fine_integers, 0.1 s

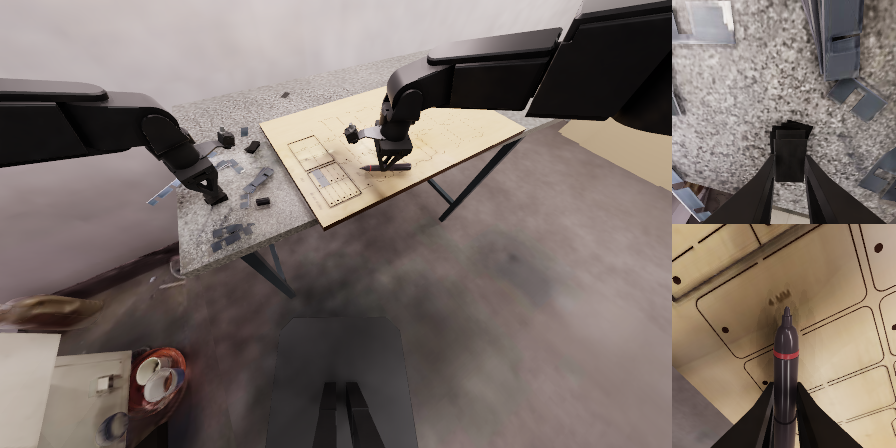R 599 -103 46, 1 0 -100, 100 3 1, 16. L 525 322 39, 1 1 -100, -70 -72 -1, 23. Base. Camera 222 25 385, 51 -1 -86, -1 -100 0
59891,-10265,4586,21836,22478,199,1598,52519,32160,3916,-29022,11781,-134,2255,0,0,0

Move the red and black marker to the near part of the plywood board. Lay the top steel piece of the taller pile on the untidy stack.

59914,-10240,4521,21782,22529,259,1116,52041,32253,3143,-29118,11798,-5,1842,-22,-10,5
